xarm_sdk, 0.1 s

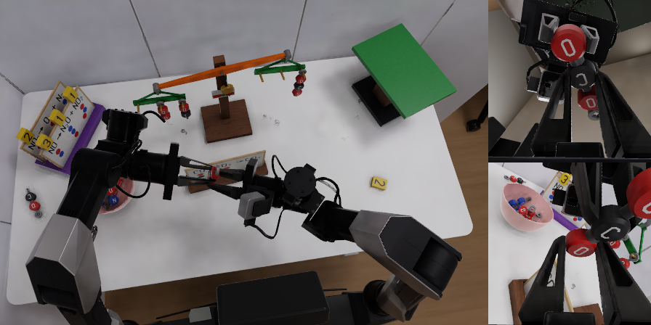R 295 47 233, 38 92 -5, 74 -28 61, 23. L 293 56 269, -21 -95 -25, 87 -29 40, 23. Camera 84 16 944, 32 -5 -95, -15 -99 0
right.set_servo_cartesian([294.5, 46.9, 233.1, 94.7, -52.4, 153.7])
right.set_gripper_position(202)
left.set_servo_cartesian([292.7, 56.4, 269.0, 121.8, 62.2, 16.3])
left.set_gripper_position(200)

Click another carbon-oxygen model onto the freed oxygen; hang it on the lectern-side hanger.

right.set_servo_cartesian([296.2, 47.6, 239.0, 91.8, -52.0, 155.5])
right.set_gripper_position(0)
left.set_servo_cartesian([294.8, 57.8, 262.3, 124.5, 62.7, 19.6])
left.set_gripper_position(0)
